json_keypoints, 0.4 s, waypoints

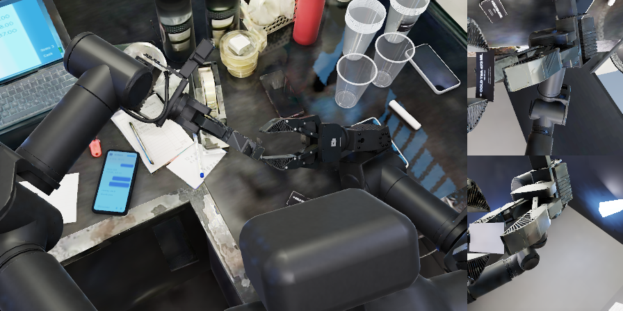R 376 -49 218, -6 93 37, -78 19 -60, 48. L 376 -28 216, -54 -75 -39, -61 3 79, 54. Camera -27 110 981, 46 -11 -88, -23 -97 0
{"right": {"points": [383.6, -159.9, 173.0, 402.8, -55.2, 237.9, 349.9, -42.4, 197.4]}, "left": {"points": [441.0, 61.4, 262.0, 354.1, -27.5, 245.0, 398.8, -29.5, 186.5]}}

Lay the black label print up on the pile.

{"right": {"points": [375.3, -199.2, 176.9, 398.4, -95.7, 245.3, 337.3, -80.8, 198.6]}, "left": {"points": [444.1, 64.9, 261.2, 357.4, -21.7, 238.4, 400.1, -24.5, 186.4]}}
